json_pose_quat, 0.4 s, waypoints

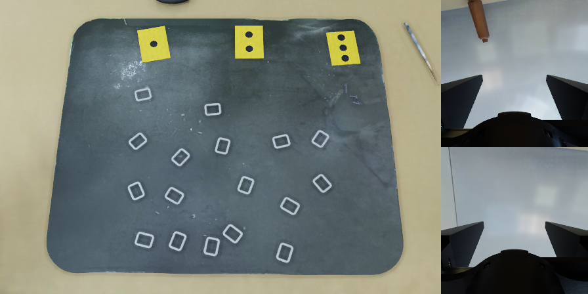R 233 -359 174, 98 -19 2, 19 97 -12, 88. L 238 371 169, 99 17 0, -17 97 17, 88. Camera -7 -5 706, 35 0 -94, -1 -100 -1
{"right": {"position": [0.233, -0.359, 0.174], "rotation": [0.707, 0.022, 0.698, -0.112], "gripper": 0.088}, "left": {"position": [0.238, 0.371, 0.169], "rotation": [0.697, 0.000, 0.707, 0.121], "gripper": 0.088}}

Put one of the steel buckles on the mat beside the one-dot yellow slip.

{"left": {"position": [0.247, 0.334, 0.171], "rotation": [0.671, 0.086, 0.732, 0.083], "gripper": 0.079}}
